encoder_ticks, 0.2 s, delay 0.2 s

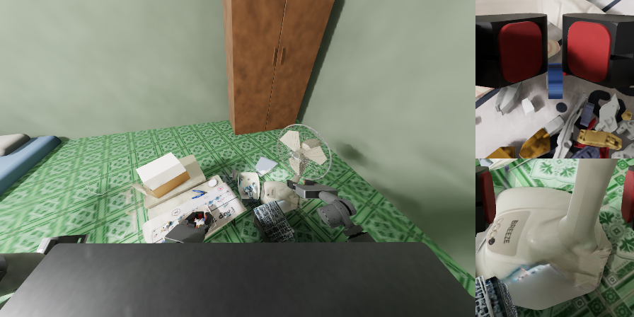R joints 102 -90 73 85 -14 -52 -157, 693 -422 153, 73 -3 -68, -2 -100 2, 106. L joints -101 -62 -7 85 51 -50 74, 523 234 30, 78 -22 -58, -26 -96 1, 2. Torso joints 267. Base. Camera 134 -1 952, 71 1 -70, 0 -100 -1
3210,1026,2874,3011,1891,1457,258,106,894,1340,1973,3012,2624,1482,2893,2,267,0,0,2048

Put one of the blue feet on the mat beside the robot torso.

3210,1026,2874,3011,1891,1457,258,106,881,1364,1980,3076,2586,1454,2932,0,267,0,0,2048
